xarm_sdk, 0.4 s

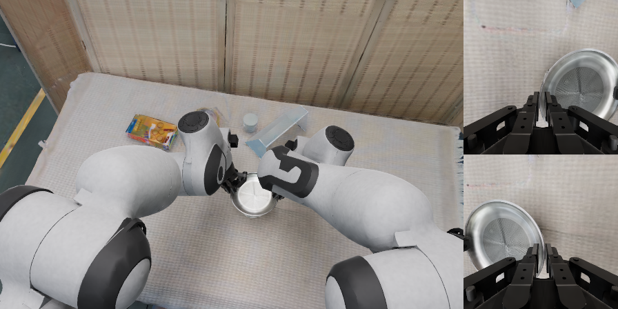R 480 -120 113, 1 27 -96, -5 -96 -27, 9. L 487 18 111, -1 -26 -97, -4 -96 26, 8. Camera 27 -3 1116, 49 2 -87, 8 -100 2
right.set_servo_cartesian([480.3, -120.0, 113.0, -164.4, 0.1, -2.7])
right.set_gripper_position(88)
left.set_servo_cartesian([486.9, 18.2, 111.2, 164.9, -0.1, -2.5])
left.set_gripper_position(78)

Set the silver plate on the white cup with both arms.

right.set_servo_cartesian([481.7, -119.5, 103.4, -164.3, -0.1, -2.6])
right.set_gripper_position(0)
left.set_servo_cartesian([487.6, 17.8, 100.6, 164.7, -0.2, -2.7])
left.set_gripper_position(0)
